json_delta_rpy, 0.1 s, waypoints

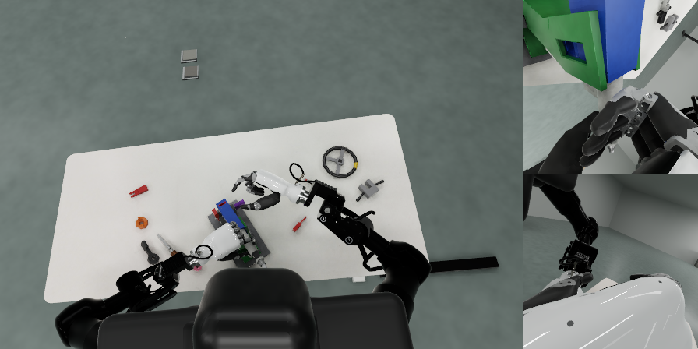R 362 26 333, -42 91 5, 86 38 35, 41, tips -36 115 223, -29 171 204, -40 120 159, -60 125 150, -80 130 142. L 268 2 160, -13 -83 -54, 52 -52 67, 25, tips 36 123 223, 32 166 207, 41 123 159, 61 128 151, 82 135 145. Camera 22 -29 1224, 41 -1 -91, -6 -100 -2

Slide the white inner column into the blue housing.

{"right": {"position": {"x": -0.8, "y": 0.3, "z": -0.2}, "rotation": {"roll": 0.1, "pitch": 0.5, "yaw": 0.1}, "grip": 0.47, "thumb": {"thumb_x": -0.1, "thumb_y": 1.8, "thumb_z": -0.5}, "index": {"index_x": -0.3, "index_y": -1.4, "index_z": 0.1}, "middle": {"middle_x": 0.1, "middle_y": 0.0, "middle_z": -0.1}, "little": {"little_x": 0.0, "little_y": 0.0, "little_z": -0.1}}, "left": {"position": {"x": 4.7, "y": 2.8, "z": -3.5}, "rotation": {"roll": 0.2, "pitch": -0.4, "yaw": 0.1}, "grip": 0.00, "index": {"index_x": 0.0, "index_y": -0.2, "index_z": 0.0}}}
